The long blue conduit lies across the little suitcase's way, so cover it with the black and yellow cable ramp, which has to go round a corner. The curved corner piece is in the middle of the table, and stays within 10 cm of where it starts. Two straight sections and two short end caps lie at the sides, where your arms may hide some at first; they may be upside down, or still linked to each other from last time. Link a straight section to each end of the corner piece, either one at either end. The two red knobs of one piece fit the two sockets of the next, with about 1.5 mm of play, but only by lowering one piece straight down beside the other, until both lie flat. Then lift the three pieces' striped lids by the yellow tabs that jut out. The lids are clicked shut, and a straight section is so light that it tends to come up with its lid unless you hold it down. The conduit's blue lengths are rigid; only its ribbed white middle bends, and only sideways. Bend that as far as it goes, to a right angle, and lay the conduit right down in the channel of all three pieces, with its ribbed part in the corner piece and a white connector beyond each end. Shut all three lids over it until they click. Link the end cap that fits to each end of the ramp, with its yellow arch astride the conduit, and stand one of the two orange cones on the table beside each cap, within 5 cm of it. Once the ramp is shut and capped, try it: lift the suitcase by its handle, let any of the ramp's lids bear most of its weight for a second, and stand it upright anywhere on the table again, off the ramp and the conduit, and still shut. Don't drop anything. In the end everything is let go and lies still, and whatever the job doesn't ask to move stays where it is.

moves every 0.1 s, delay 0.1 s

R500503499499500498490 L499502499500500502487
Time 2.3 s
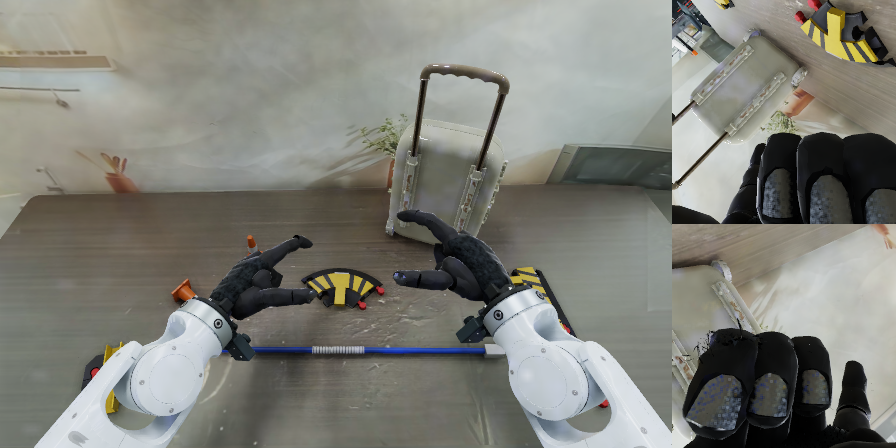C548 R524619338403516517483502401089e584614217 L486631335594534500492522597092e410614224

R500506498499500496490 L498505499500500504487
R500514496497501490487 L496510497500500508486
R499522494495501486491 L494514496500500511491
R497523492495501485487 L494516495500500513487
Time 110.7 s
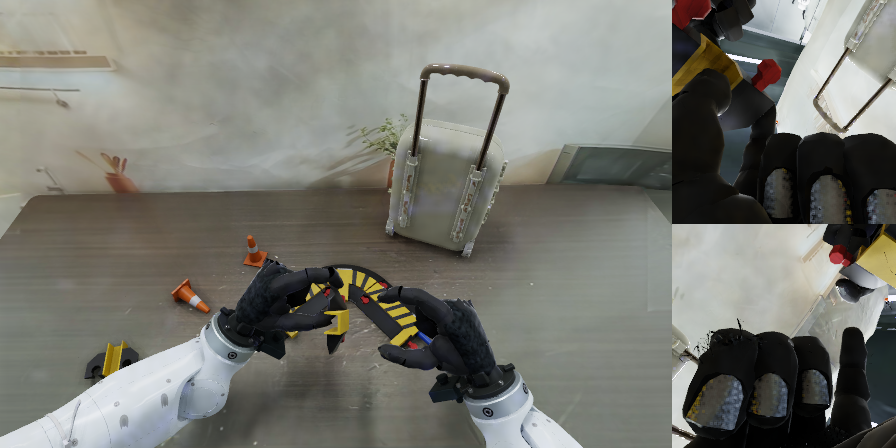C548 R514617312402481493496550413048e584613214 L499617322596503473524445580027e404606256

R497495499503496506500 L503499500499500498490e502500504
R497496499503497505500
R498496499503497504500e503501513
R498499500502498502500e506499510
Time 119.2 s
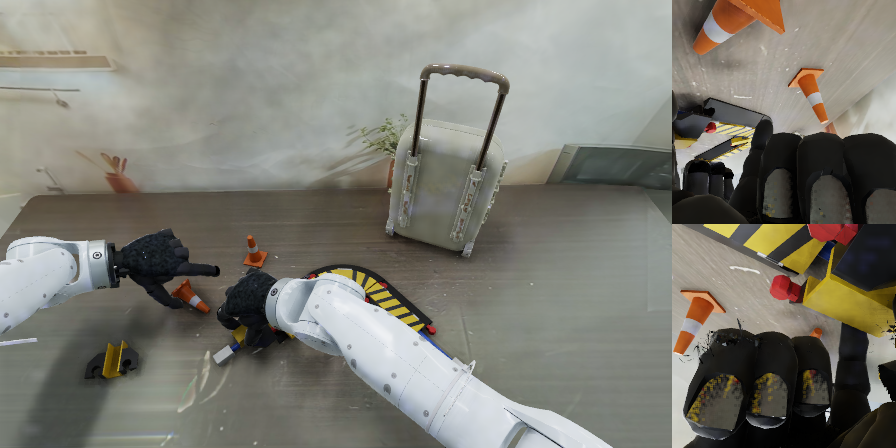C548 R454664333463586465565497424023e552613266 L429656356524597495571485568064e391581271

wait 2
R498501500500499501490
R497503499500498503490
R498506499
R500508499
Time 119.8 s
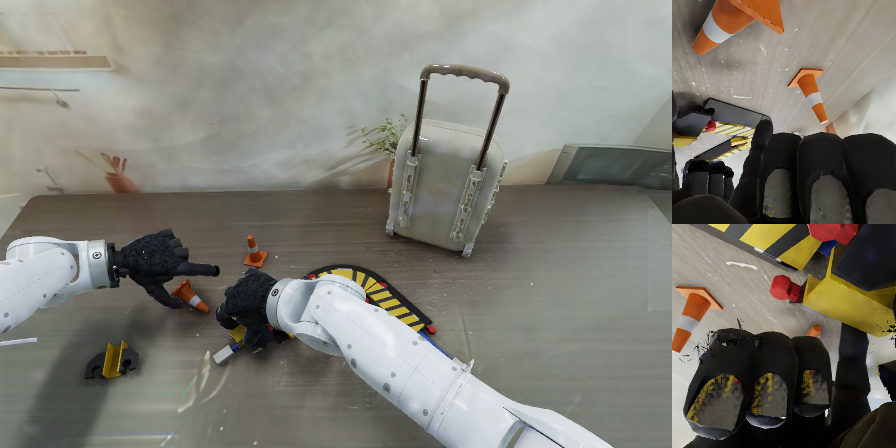C548 R453665333461585465566499425023e552612266 L429656356524597496571485568064e391581272

R500506499
R500505499
R500503500
R501502500
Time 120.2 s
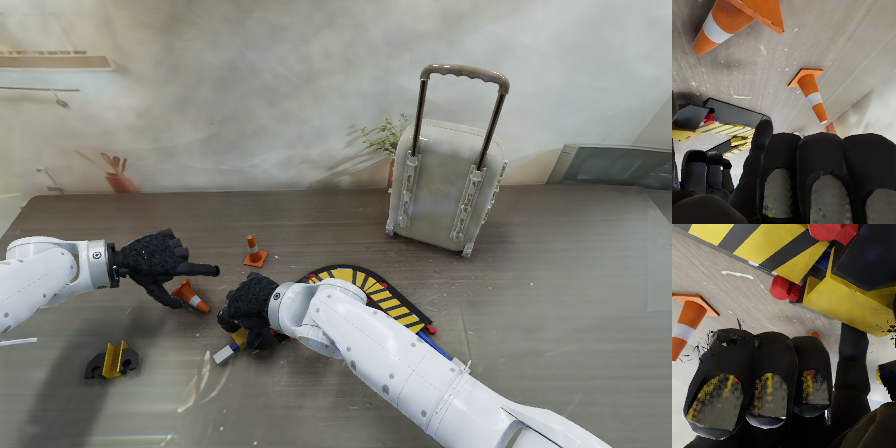C548 R453667333462585464567499425023e551612266 L429656356524597496571485568064e391581272

R501502501
R501503502
R501505501
R500507499
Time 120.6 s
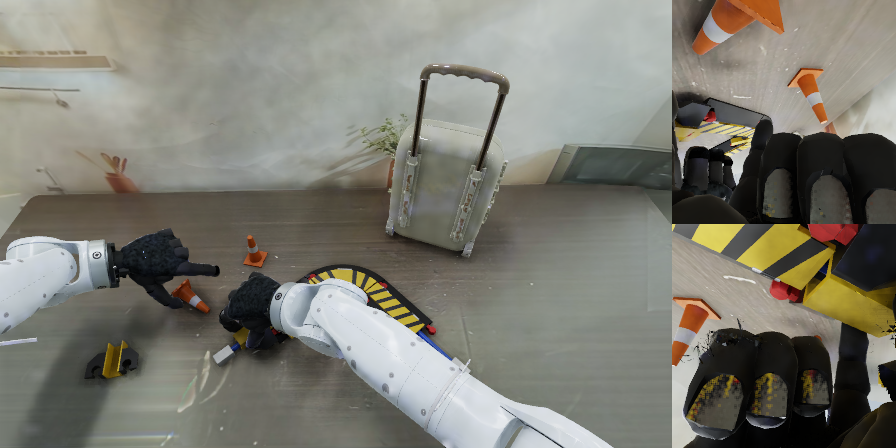C548 R454668334461585465566499425023e551612266 L429656356524597496571485568064e391581272

R500506499
R499505499
R499506499
R500505499
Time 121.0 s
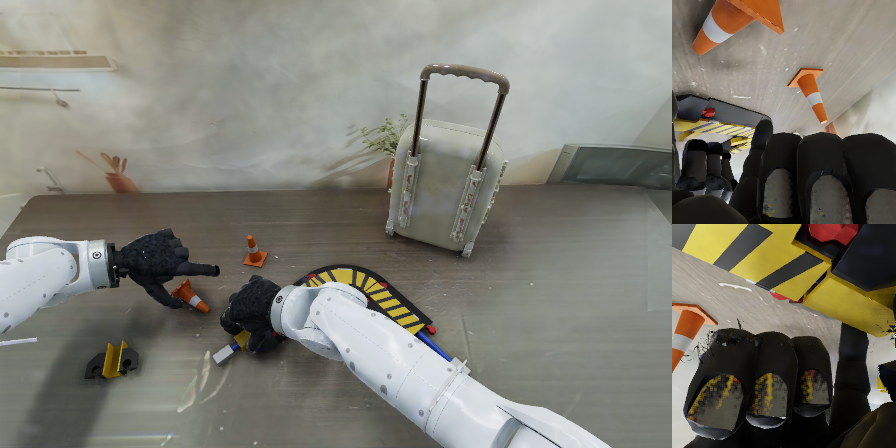C548 R454670334462585464567499426023e551612266 L429656356524597496571485568064e391581272

R500503500
hold
hold
hold
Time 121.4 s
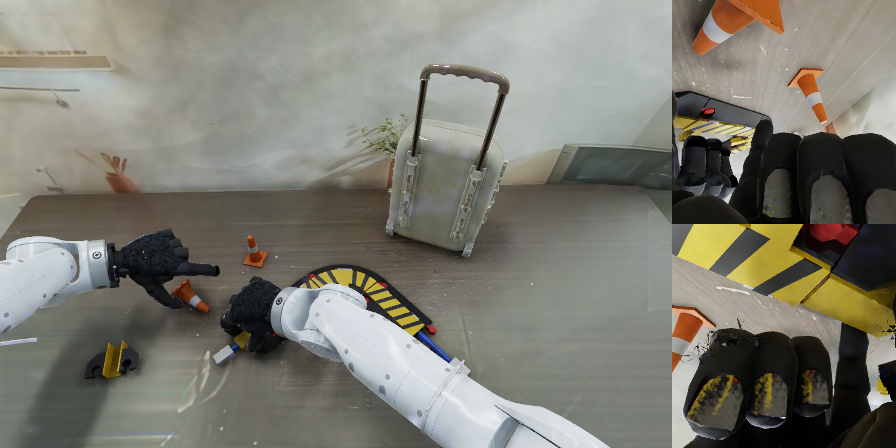C548 R454671334462585464567499426023e550612266 L429656356524597496571485568064e390580270

hold
R500501499500500500523 L495500495502500502495
R500500499500500500523 L489500489504500503495
R500500500500500500517 L480501479505501505492
R500499500 L477502474507501506494
L476502473507501506500
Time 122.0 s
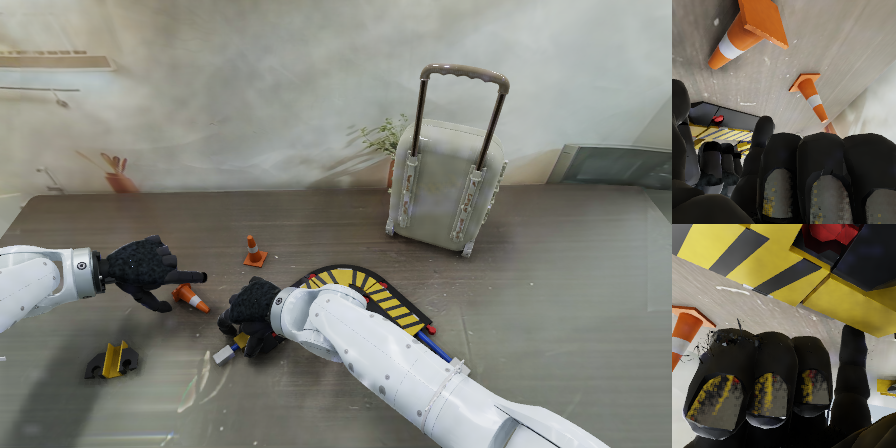C548 R454671334462585464567499426041e550612266 L421655351518598505573483567055e384577264

R500493500 L478503472506502506494
R500487500 L477502472507502506494
R500483500 L476502472507501506500
R501488500 L485503480504501504500
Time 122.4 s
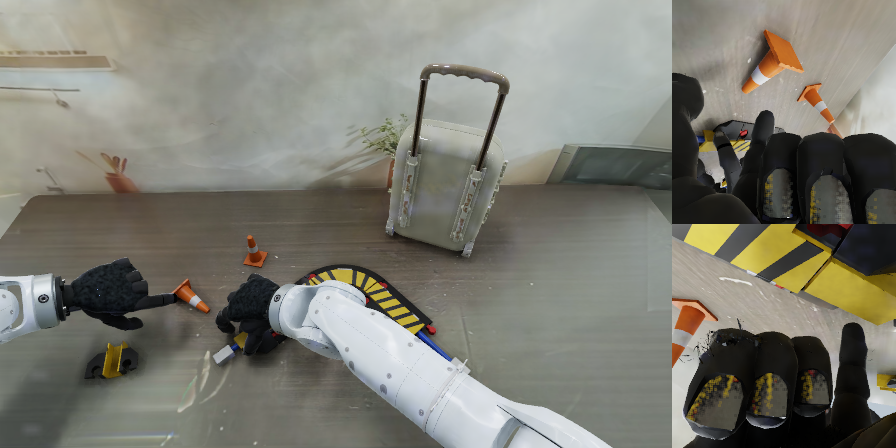C548 R453667334462585464567499426041e551612266 L410655341508598516575483564049e377572254

R501487500 L485503480504501504500
R501483500 L479501476507501505500
R500478501 L473503470507501506500
R500485501 L485503479504501503500
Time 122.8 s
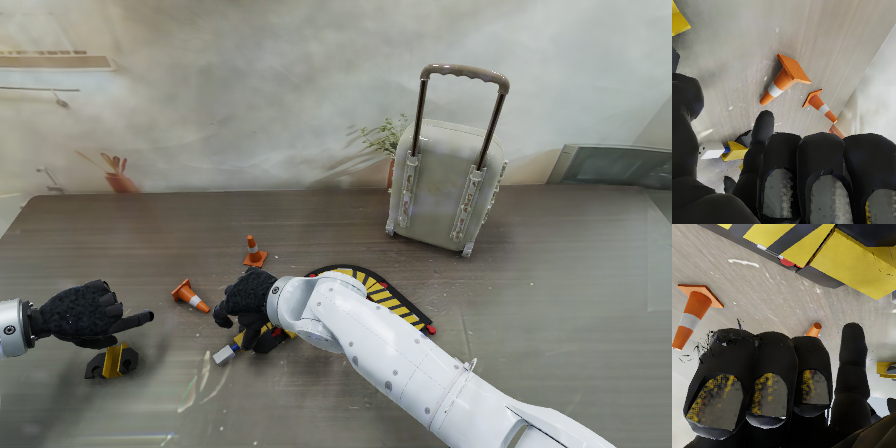C548 R453661333462585464567499426041e552612266 L402655333502596526577482561049e374567247

R501493501 L487503482503501503500
R502498501 L485501482505501503500
R501498501 L483502481504500504500
R501498500 L488503484502500503500
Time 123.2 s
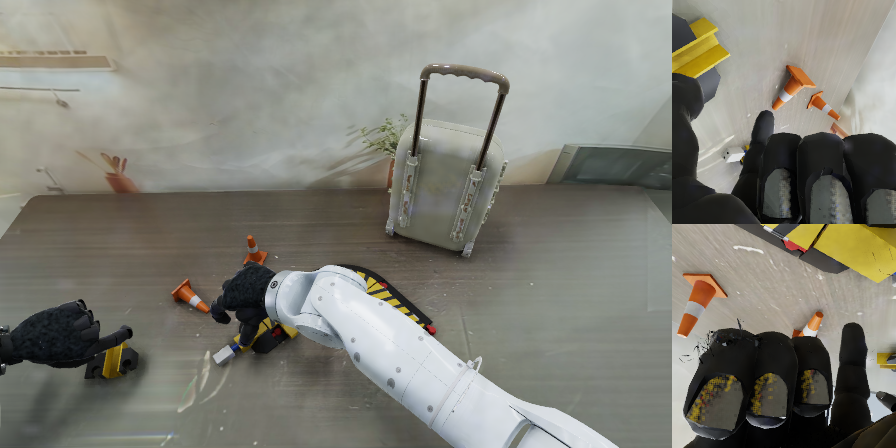C548 R453659334462585464567499426041e553612266 L396655327498594533579481559049e372563242

R501498501 L491502488502500502500
R501498501 L492502489502500502500
L493502490
L495502491501501501500
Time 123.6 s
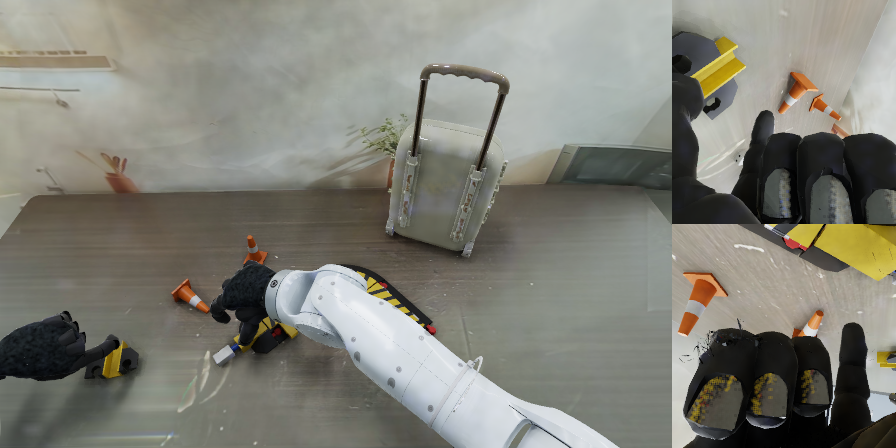C548 R454659334462585465567499426041e553612266 L392656323495593536579481558049e371561240

L495502493
L493502492501500501500
L493502492
L495502494500500501500
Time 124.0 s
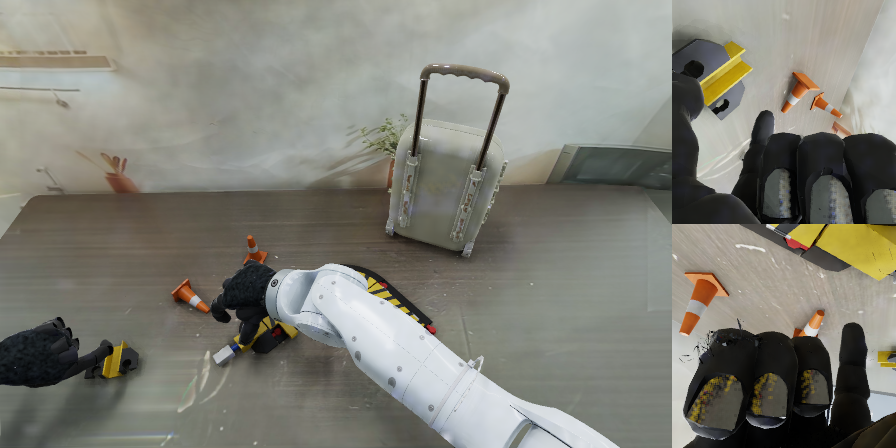C548 R454658334462585465567499426041e553612266 L390656321495592539580481557049e371561239

L497501497
L498501498
L499501498
L499501498
L499501498
hold
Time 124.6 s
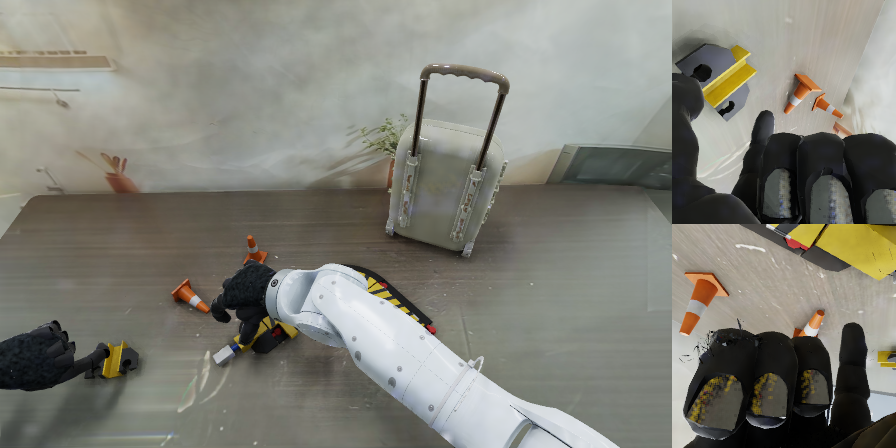C548 R454658334462585464567499426041e553612266 L390656320494592539580481557049e371561239

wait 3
L500507501
L500514501
L500519501500501500500
L499518501
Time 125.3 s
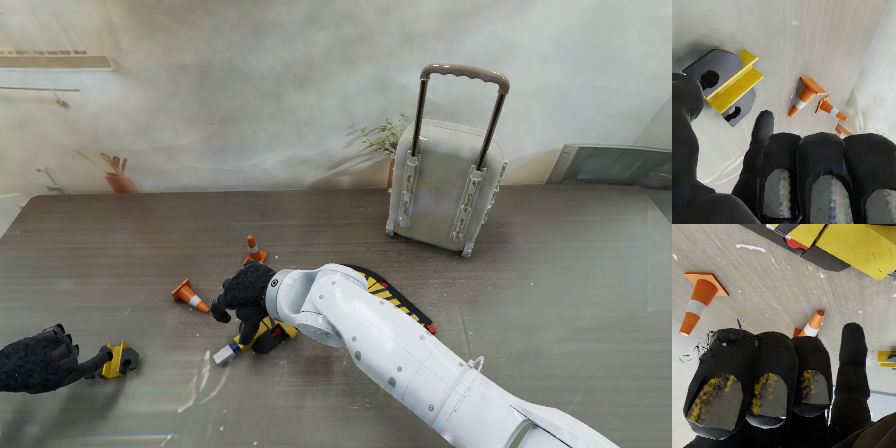C548 R454658334462585464567499426041e553612266 L390660321494592539580481556049e372564241

L499516501500501500500
L500513501
L499507501
L499506500
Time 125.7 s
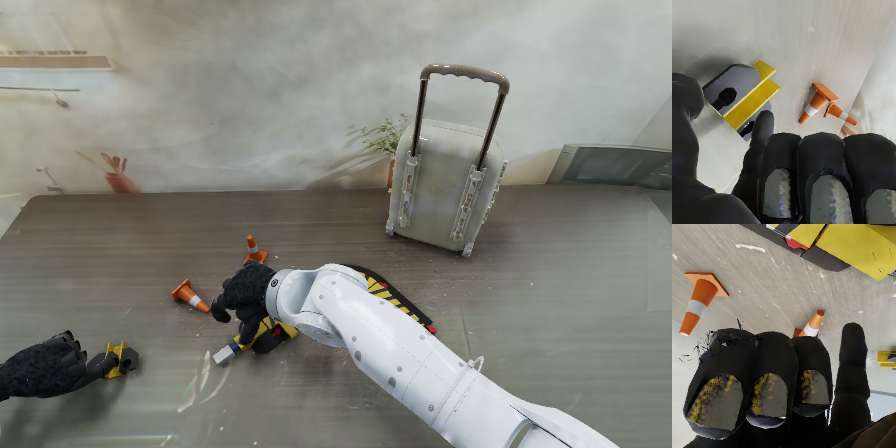C548 R454658334462585464567499426041e553612266 L390665321495592539581481556049e373568243

L500507500
L501508500
L500507500
L500504500
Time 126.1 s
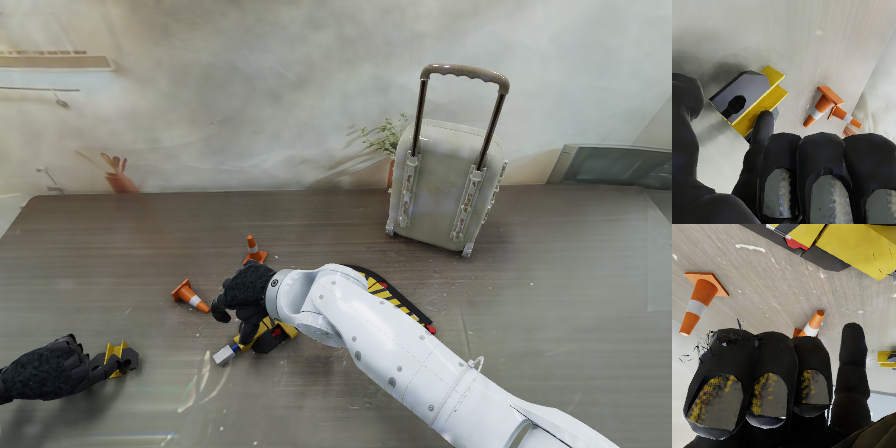C548 R454658334462585464567499426041e553612266 L389668321495592539581481555049e374570244

L500504500
L501506500
L500506500499500500460
L500505499499500500460
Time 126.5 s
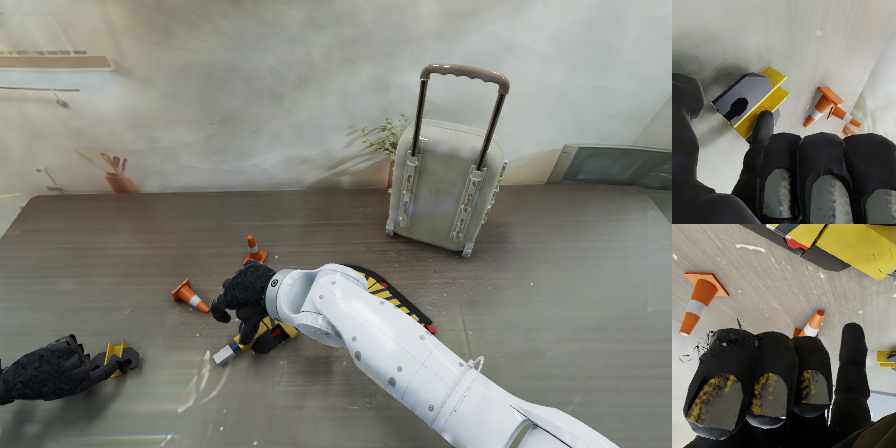C548 R454658334462585464567499426041e553612266 L390669321496592540581480555031e374571245

L497504499499500501472
L498504499499499501472
L498503499499499501472
L498503499
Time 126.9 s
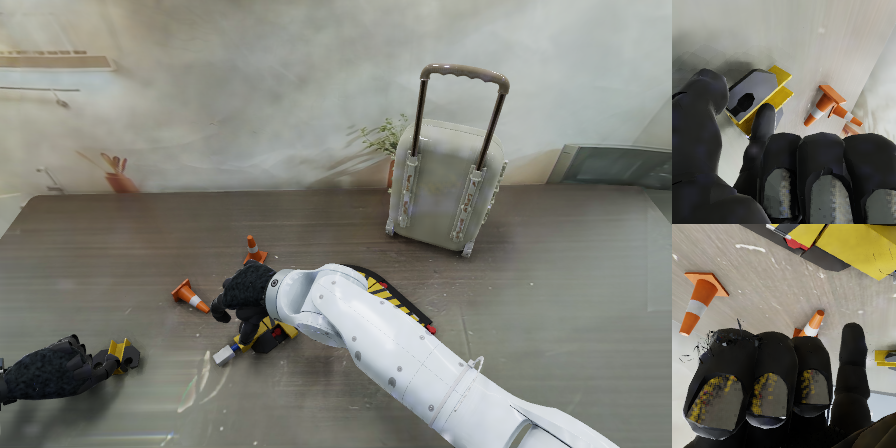C548 R454658334462585464567499426041e553612266 L390669321496592540581480555031e374572245

L498503499
L498503499
L498504499
L498503499
L498503499
L498503499
L498503499
R504499500501502501500 L498500499
R508497500501504502500 L498496499
R518494500502509505500 L500485499
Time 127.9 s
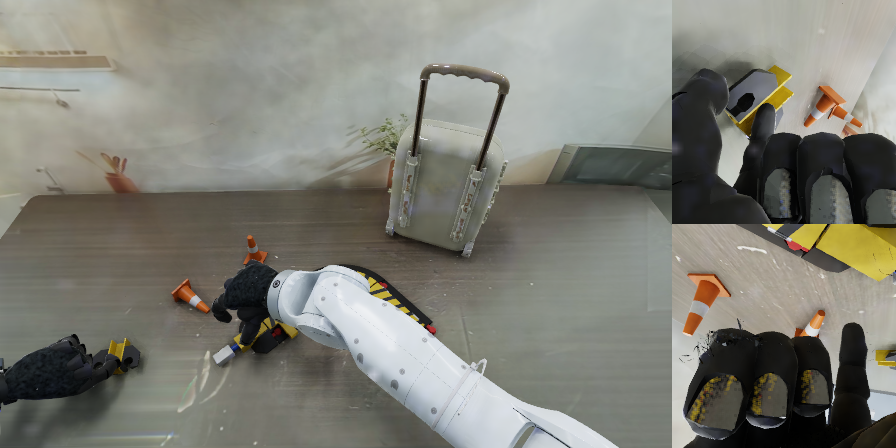C548 R455658334460585466565500424041e556614263 L390669321495592539581481555031e374570244

R524490500504513508500 L504474501498500499490
R529489498505514509500 L517472505495499496490
R528487497505514510500 L527475508492498494490
R528488498504514510500 L535481509490498491490
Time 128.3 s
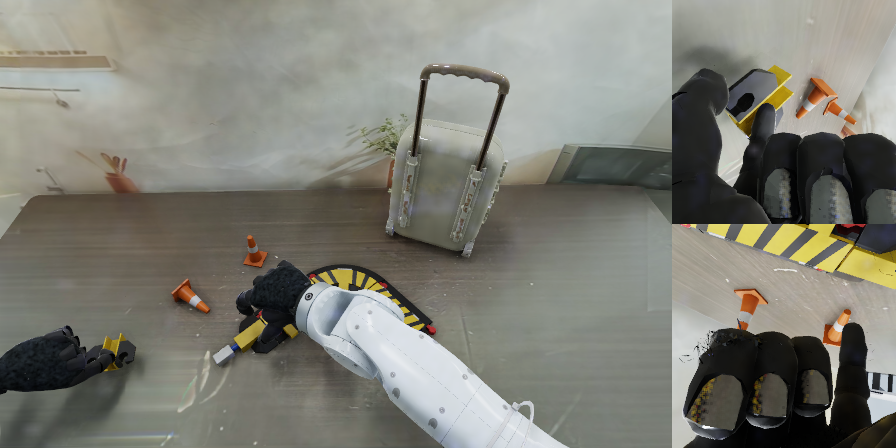C548 R467654334444581481547512413041e564617252 L395660321498595530579483559031e372564242

R526489498504513509500 L536486509489497491490
R519491499503509506500 L528491507492498494490
R519492499503509506500 L529491507492498493490
R523490500504512508500 L533490508489497492490
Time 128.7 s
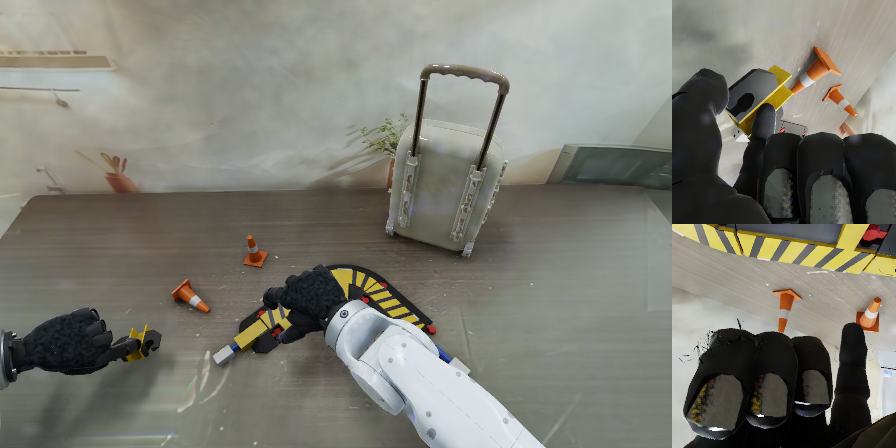C548 R476650334434575495531521407042e571619241 L406656323507599515574485565031e372563242

R520494499503510506500 L529491508492498493490
R519493499503509506500 L528491508492498493490
R523490500504512507500 L532491507489497493490
R520494499502510505500 L529490507492499494490
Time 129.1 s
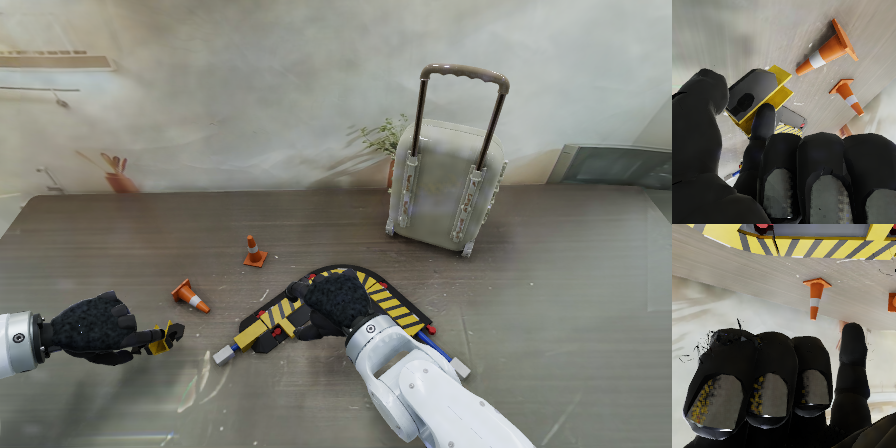C548 R486647333427568510513528405042e573619232 L419653325516599500570488571031e373565245

R519493499502509506500 L528490506492499493490
R524490501504512508500 L532491507489497492490
R520494500503510506500 L529491507492498493490
R520494499503509506500 L528491507492498494490
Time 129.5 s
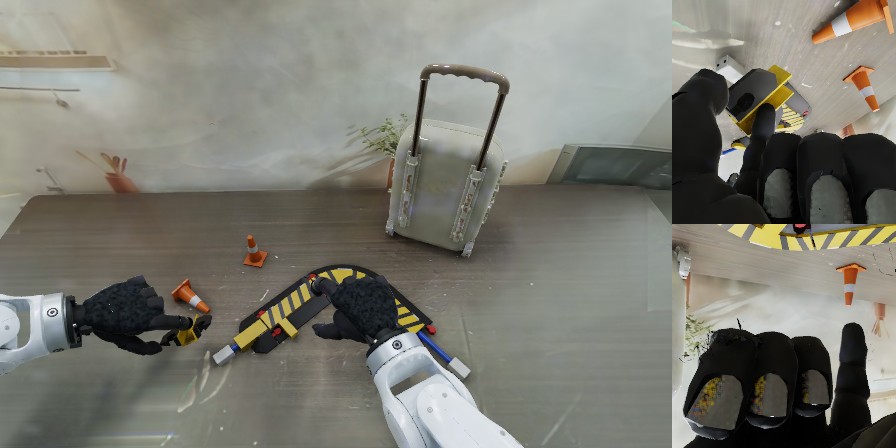C548 R495644333423559524496533406042e574618223 L431650327527595486566493575031e374568249

R524491500504512507500 L531491507489497493490
R520494499502510505500 L528491506492499493490
R518493499502509506500 L527491506492498493490
R523490500504512508500 L531491508489497492490
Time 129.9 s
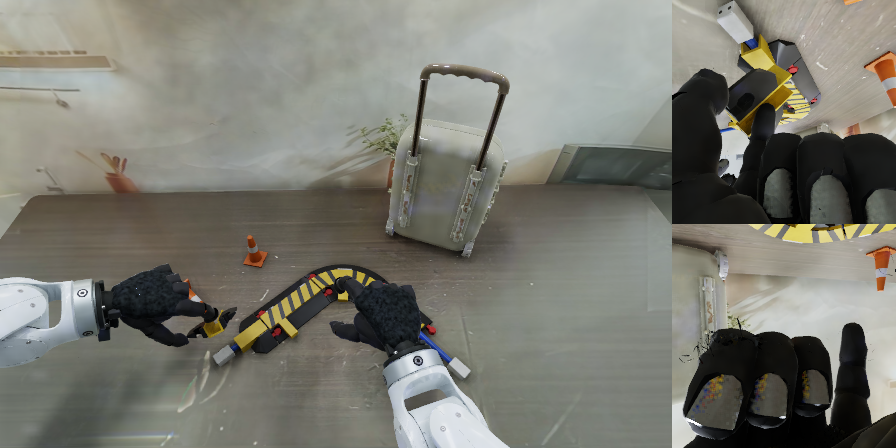C548 R502641333423552536481536409042e574618217 L441648329536590475563497578031e376570252

R520494500503510506500 L527491506492499494490
R520494499503510506500 L526492507492498494490e507512507
R524491500504512508500 L531491507490497492490e509514509
R519494500502509506500 L528492505492498493490
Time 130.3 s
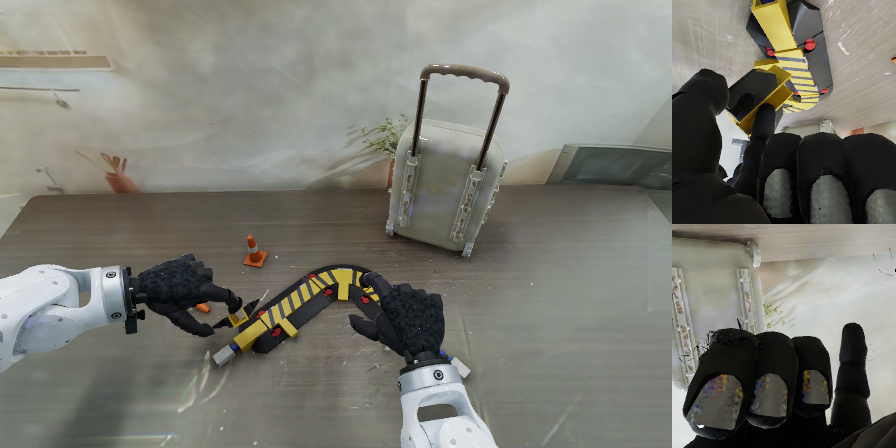C548 R511637333425542551463538415042e571617211 L454645331546581463560502580031e379574256

R520494500502510506500 L525493505491498494490
R524490500504512507500 L530491508489497493490
R519494499503510505500 L526492506492498494490
R519494500502509505500 L525493506492498494490
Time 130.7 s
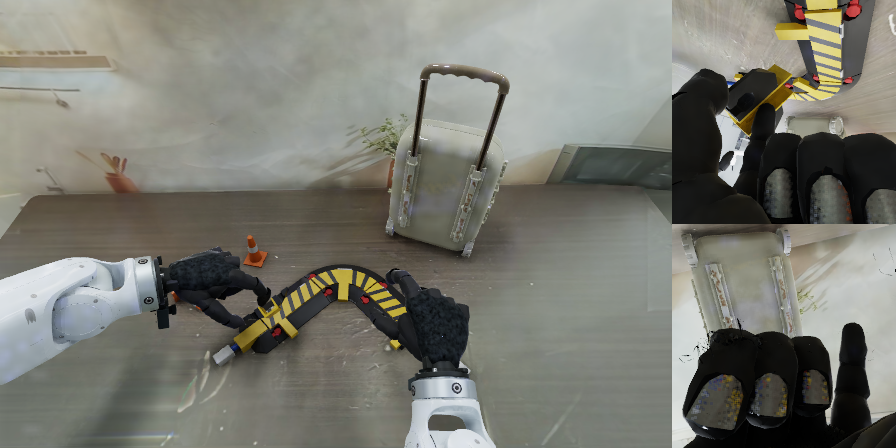C548 R520635332430533563449538423042e567616206 L465642332554571454558508581031e383579261

R522492500503511507500 L530492507489497493490
R518494500503509505500 L527493506491498494490
R511497500501505503500 L526493506491497494490
R509498500501504503500 L530492507489496493490
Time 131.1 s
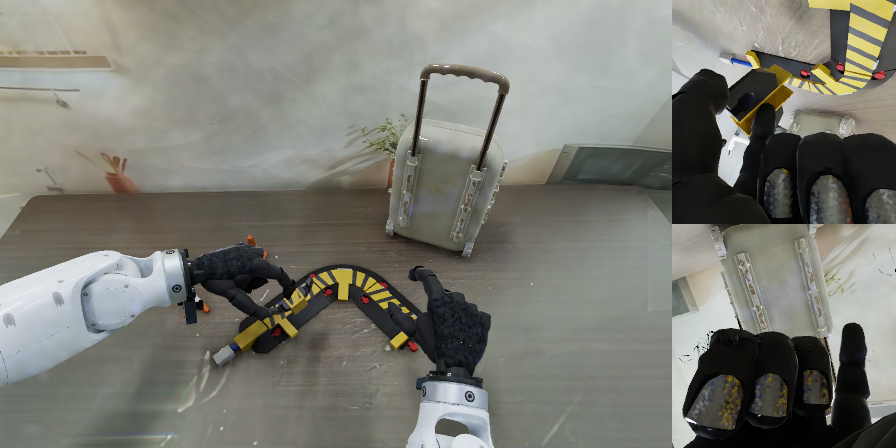C548 R527632332435526572437535431042e563616203 L477639334564555446554517582031e388582266

R507497500501504502500 L526493505492498494490
R503499500 L525493506492498494490
L530492508489497492490
L527492505491498494490e515513507
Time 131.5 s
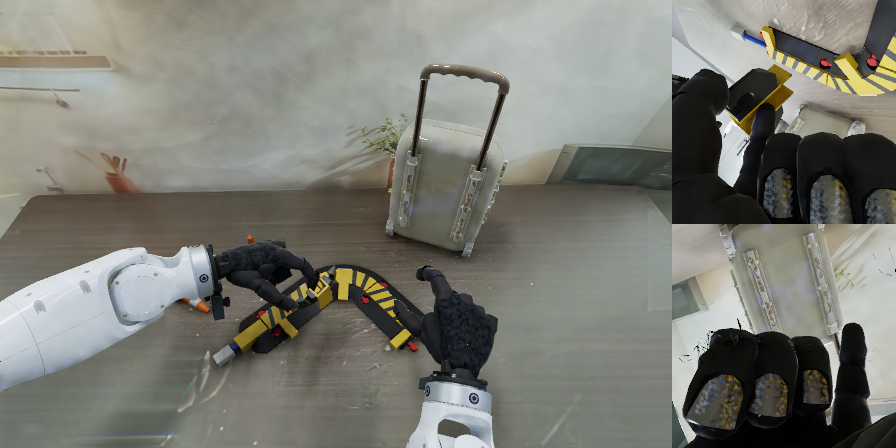C548 R528632332437525573435535432042e562616202 L488637336570542442554523581031e393586269

L525493506491498494490e515513506
L528492507490497492490
L526494505492498494490
L520495504493498496490
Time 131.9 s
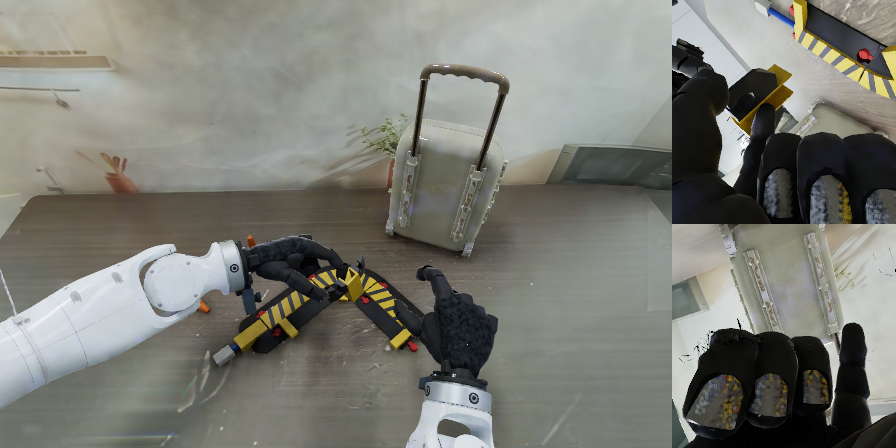C548 R528632332437525574435535433042e562616202 L499634338575528439554529579031e399590273

L518495505493498496490
L516495504494498496490
L512496504496498497490
L510497502497499497490
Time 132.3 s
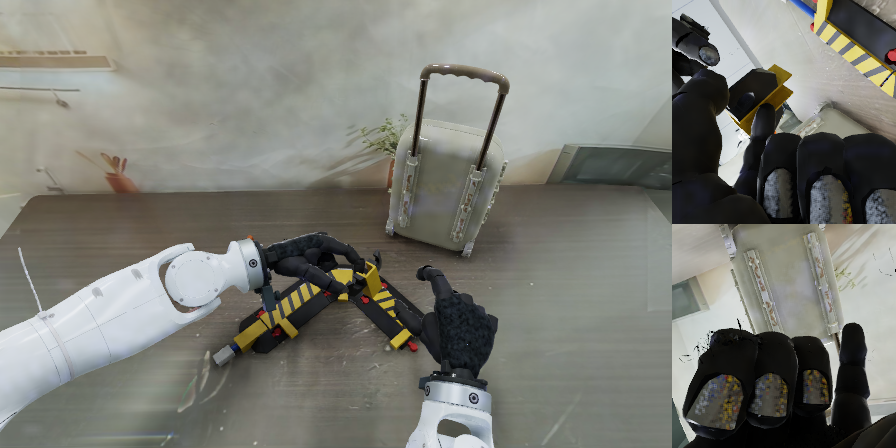C548 R528632332437525574435535433042e562616202 L505633339577519440553533578031e403592274

L508497502497499497490
L507498502497499498490
L507498502498499498490
L508497502498499498490
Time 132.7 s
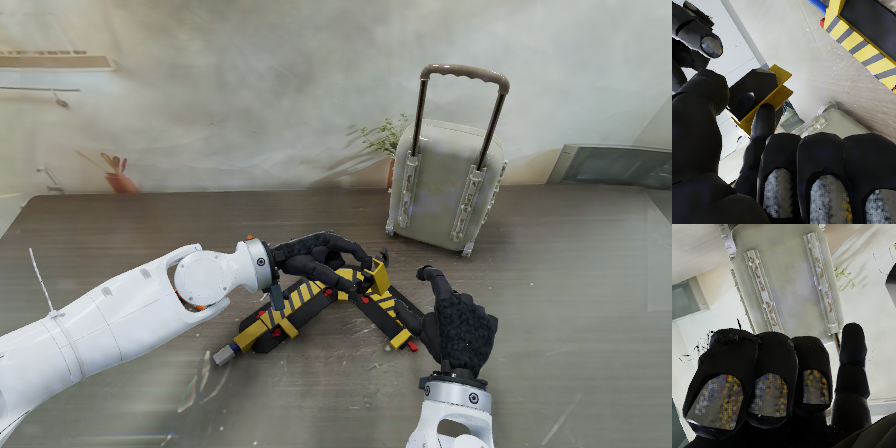C548 R528632332437525574435535433042e562616202 L508632339578514440553534577031e405593275

L507497503498499498490
L504498502
L501499501
hold
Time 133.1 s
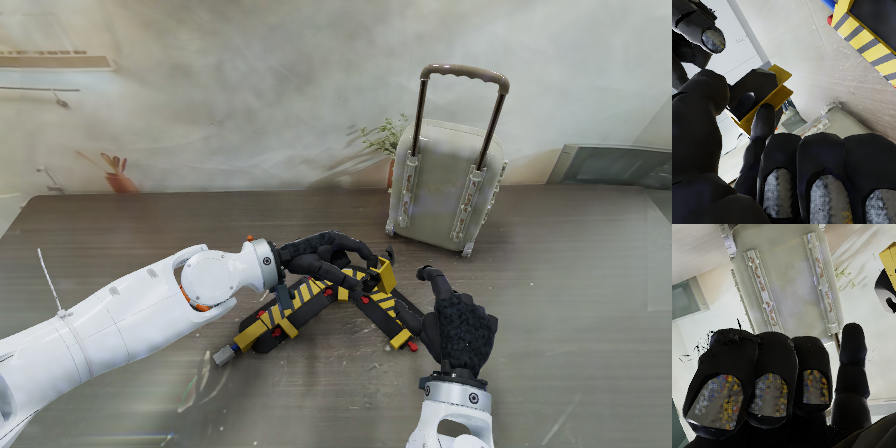C548 R528632332437525574435535433042e562616203 L510632340579512440553535577031e406594275

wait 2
R497505503
R493509507499501502500
R489513511
R487513511499500502500
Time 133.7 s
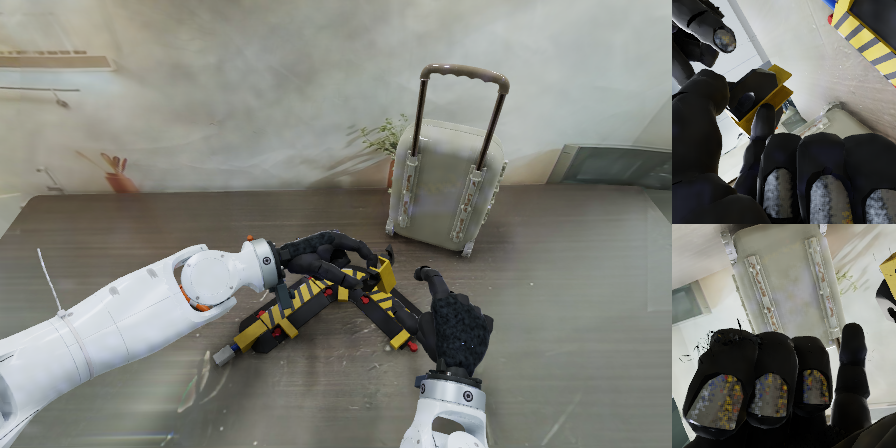C548 R526635335438524574433534433042e559617205 L510632340579512440553535577031e406594275

R489512509
R491508507499500502500
R492505507
R492503506
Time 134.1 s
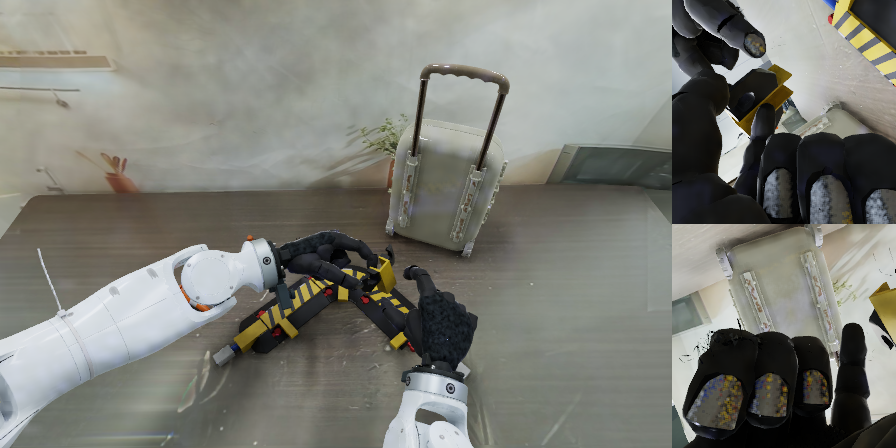C548 R523638338438524575432531433042e556619208 L510632340579512440553535577031e406594275

R493503506
R493503506
R494501504
R495501504
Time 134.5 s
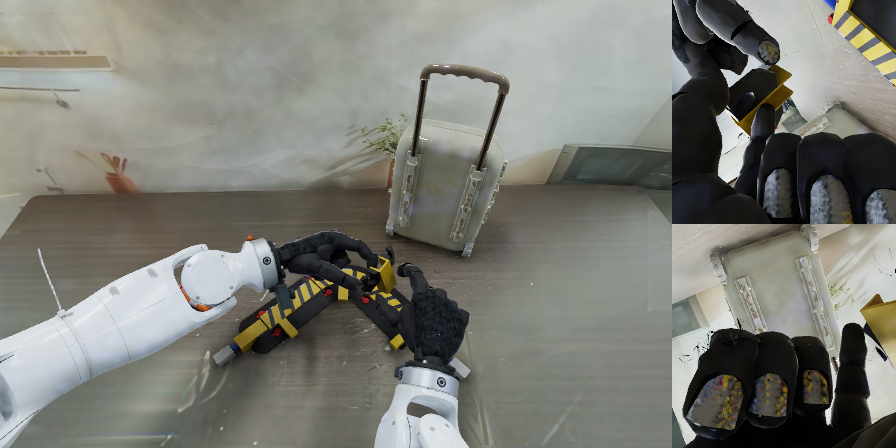C548 R521639340438524574432531433042e554619211 L510632340579512440553535577031e406594275

R494501505
R495500504
R497500502500499500460
R498500501500499500460
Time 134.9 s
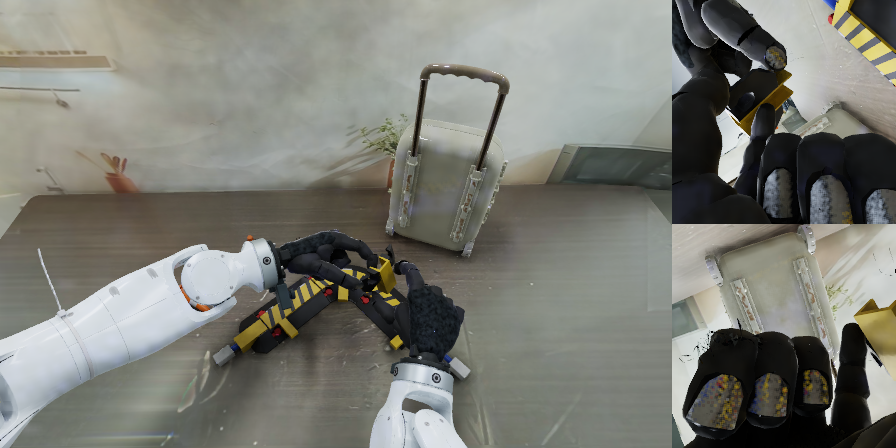C548 R520640341438524575432531433025e553620212 L510632340579512440553535577030e406594275

R497500500500499500478
R497500500500499500478
R497500500501499500478
R498500500
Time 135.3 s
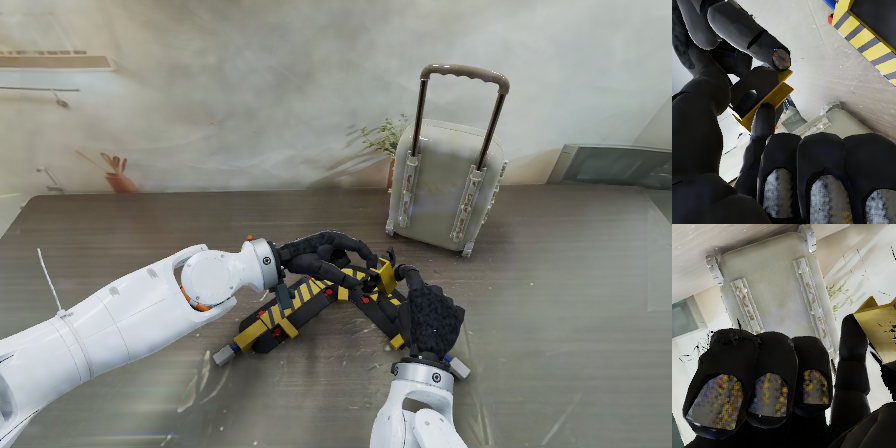C548 R520640341438524575432531433025e553620212 L510632340579512440553535577030e406594275

R498500500
R498500500
R498500500
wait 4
L501500500500500500522
L501500500500500500522
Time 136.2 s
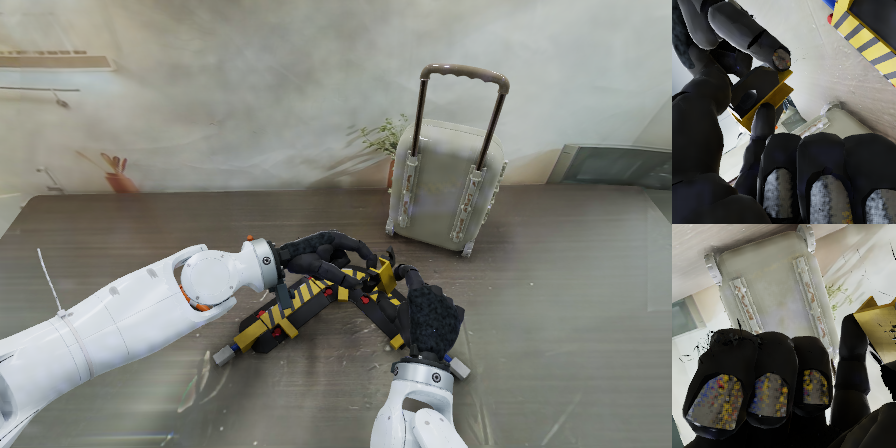C548 R520640341438524575432531433025e553620212 L509632340579512440553535577030e406594275

L501500500500500500517
hold
hold
hold
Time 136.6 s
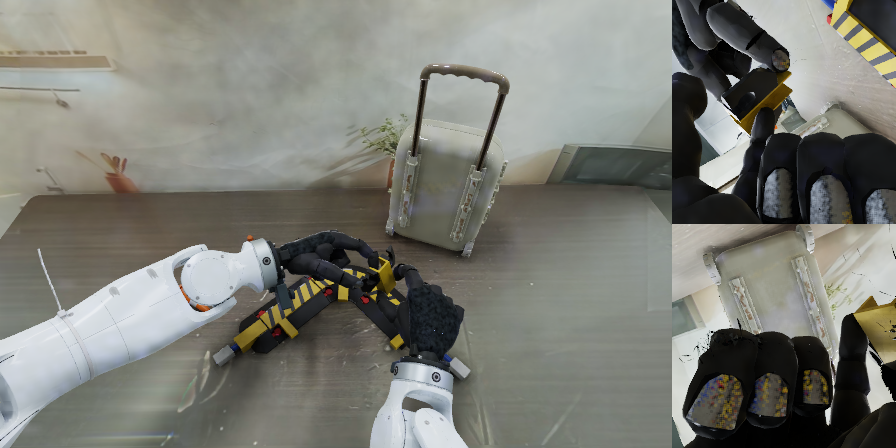C548 R520640342437523574432531433025e553620212 L509632340579512440553535577045e406593276

hold
L500499500
hold
L494498505
L487497510
L481498518502500502505
R502500500 L477502521504500503505
R502500500 L489509516509501506507
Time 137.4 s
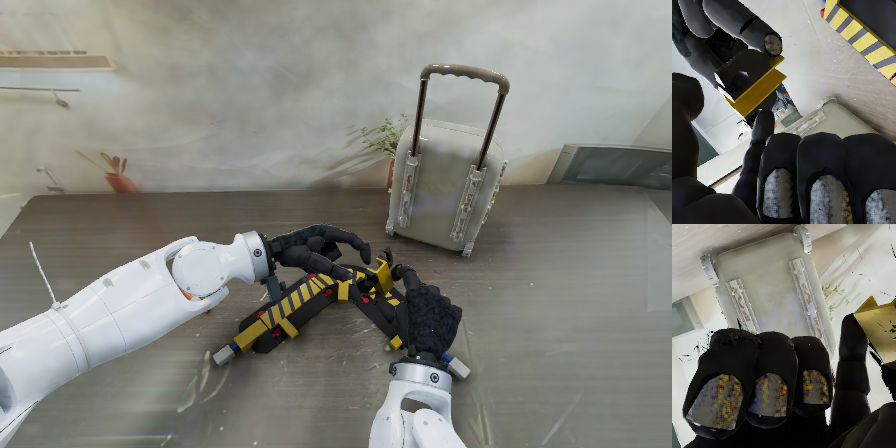C548 R519640341437523574433531433025e553620212 L503631345579514440553533578050e407592277

L503516510512501509506
R502499501 L514518504514502509507
R502497501499501500490 L516520502515502510505
R505485505496502497490 L517521501514502510507
